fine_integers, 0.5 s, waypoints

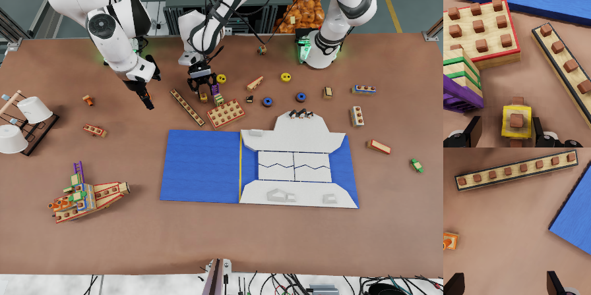R 349 -291 174, 0 -1 -100, 87 49 0, 89. L 232 -68 31, 48 13 -87, 23 -97 -2, 57. Camera 826 30 936, -33 -2 -94, 0 100 -2
34935,-29129,17373,15804,27109,-78,8864,23161,-6785,3061,-29392,-3400,-7832,5750

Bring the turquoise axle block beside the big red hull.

34935,-29130,17373,15804,27108,-78,8935,23728,-7928,2096,-29466,-3557,-7923,5797
